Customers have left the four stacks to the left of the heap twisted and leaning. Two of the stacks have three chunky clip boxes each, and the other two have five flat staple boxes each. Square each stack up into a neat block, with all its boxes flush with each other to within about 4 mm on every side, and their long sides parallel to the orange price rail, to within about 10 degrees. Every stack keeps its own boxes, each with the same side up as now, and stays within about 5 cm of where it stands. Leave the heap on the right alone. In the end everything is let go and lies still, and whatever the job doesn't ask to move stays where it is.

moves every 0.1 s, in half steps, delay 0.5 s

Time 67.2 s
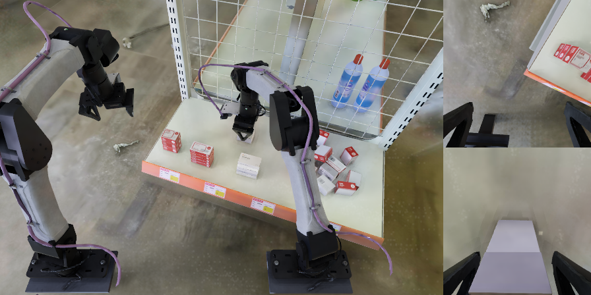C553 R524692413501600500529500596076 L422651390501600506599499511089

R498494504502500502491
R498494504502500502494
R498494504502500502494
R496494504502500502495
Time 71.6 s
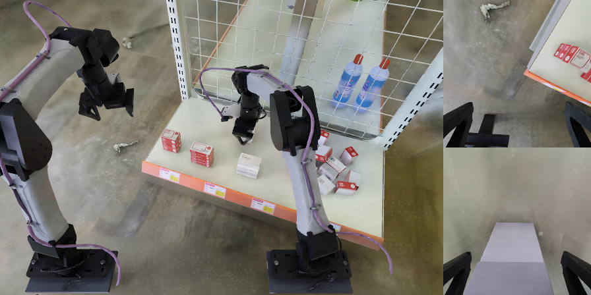C553 R525691413500600501529499596089 L422651390501600506599499511089

R589404452513618511500
R589422448513628513500
R578456445514632517500
R572478446514632519500
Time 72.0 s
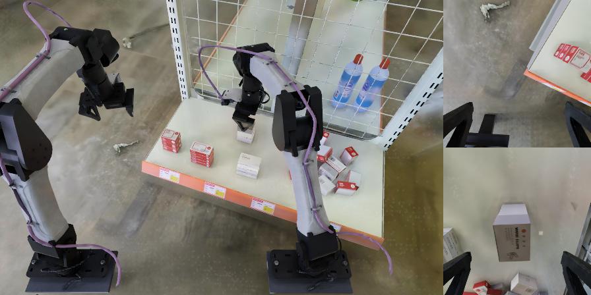C553 R526674412499600504537497593089 L422651390501600506599499511089

R556498459512612517500
R542502479514592515500
R523506503511560509500
R508510513507536505500
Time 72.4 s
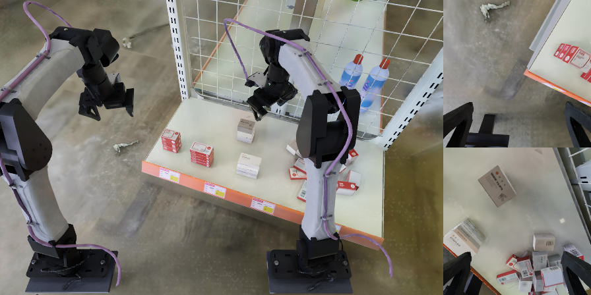C553 R541657400498599512580494559089 L422651390501600506599499511089

R502506520506518503500
R502508516504510502500
R503508512502506500500
R505506509
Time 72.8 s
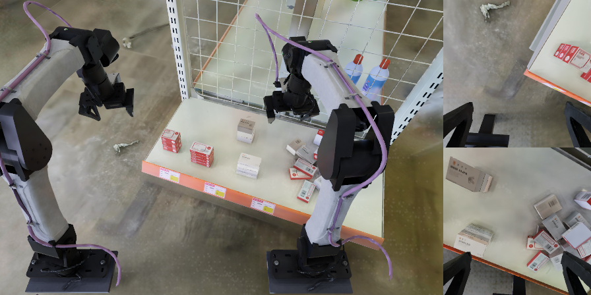C553 R549655388499599516599499510089 L422651390501600506599499511089

R505506509
R505506509
R505506509
R505506507
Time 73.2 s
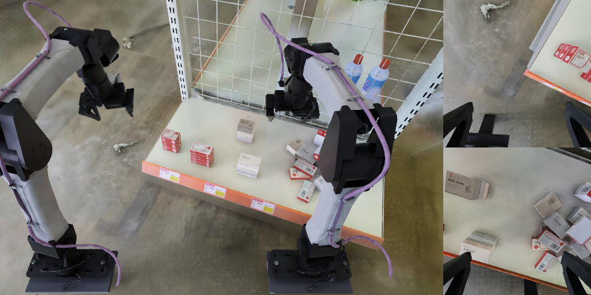C553 R549655388499598519600501501089 L422651390501600506599499511089

R503506506
R502506504
R502506502
R502506502
R502506502
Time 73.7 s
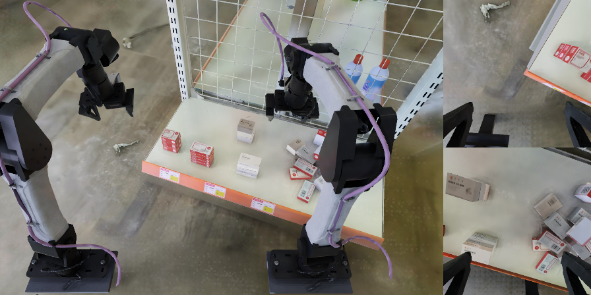C553 R548655389499598519600502500089 L422651390501600506599499511089

R502506502
R502506502
R502506502
R502506502
R502506502
R500506502
R500506502
R502506502
R502504502
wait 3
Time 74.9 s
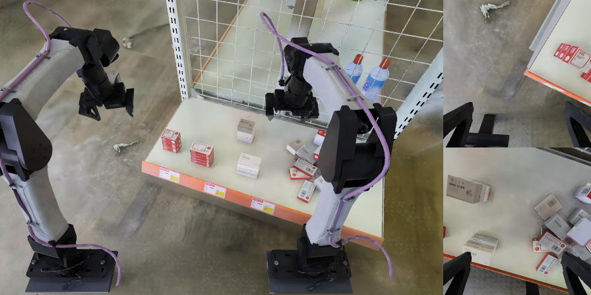C553 R548656389498598520600502499089 L422651390501600506599499511089

hold
hold
hold
hold
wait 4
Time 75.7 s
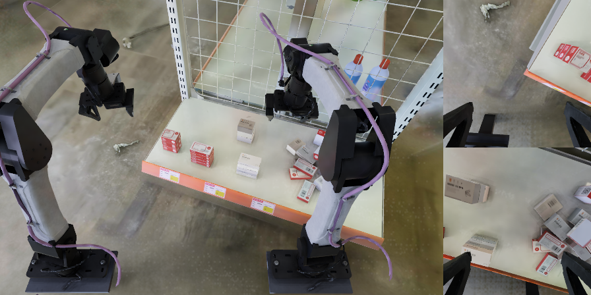C553 R549656389499598519600501499089 L422651390501600506599499511089

hold
hold
hold
hold
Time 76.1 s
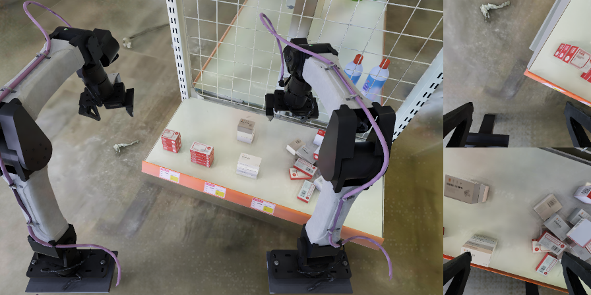C553 R549656389499598519600501499089 L422651390501600506599499511089

done
